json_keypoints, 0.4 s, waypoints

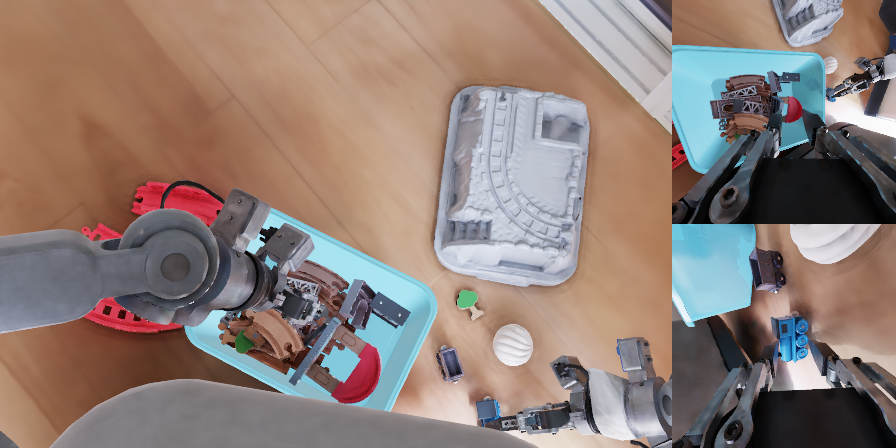R 147 -235 31, -22 71 -67, 20 -64 -74, 43. L 245 54 226, 5 -45 -89, -36 -84 40, 27. Camera 107 4 1203, 25 4 -97, 17 -99 0
{"right": {"points": [173.2, -320.0, 111.2, 140.5, -214.8, 54.2, 152.8, -255.2, 7.4]}, "left": {"points": [239.0, 107.8, 332.8, 236.5, 34.0, 235.2, 253.7, 73.9, 216.2]}}

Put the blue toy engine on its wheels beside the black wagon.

{"right": {"points": [173.2, -320.0, 111.3, 144.7, -228.6, 38.3, 148.6, -241.4, 23.4]}, "left": {"points": [207.9, 48.7, 277.6, 198.2, 22.8, 158.4, 218.3, 65.8, 156.9]}}
